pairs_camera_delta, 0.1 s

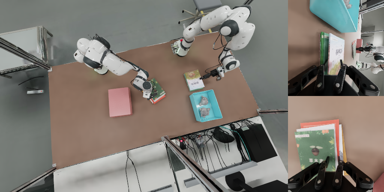R 54 -43 1154, 9 12 99, -83 55 1, 34. L 678 -206 1173, -79 37 49, -53 -2 -85, 46. Camera 1167, 0 -20 -98

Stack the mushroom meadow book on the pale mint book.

R: position x=-1 y=+3 z=+3 rotation rx=-2.0 ry=-1.2 rz=-0.8 grip=+1 | L: position x=+28 y=-10 z=+2 rotation rx=+1.5 ry=+1.1 rz=-0.6 grip=-1
